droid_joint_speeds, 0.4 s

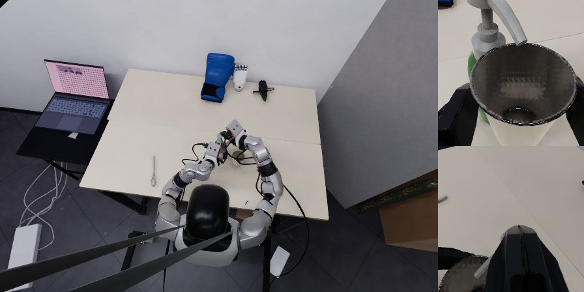R joints -81 -39 27 15 49 56 34, 401 -4 239, 46 78 -41, 86 -51 0, 0. L joints -53 20 -22 -20 -87 57 67, 356 -1 164, 83 -34 -43, -34 -94 9, 58. Camera -96 -24 1053, 47 3 -88, 11 -99 2

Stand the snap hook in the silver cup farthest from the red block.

[0.13, -0.35, -0.10, -0.25, 0.14, 0.22, 0.09, 1.00, 0.21, 0.00, -0.01, -0.31, -0.05, 0.00, 0.24, 0.79]
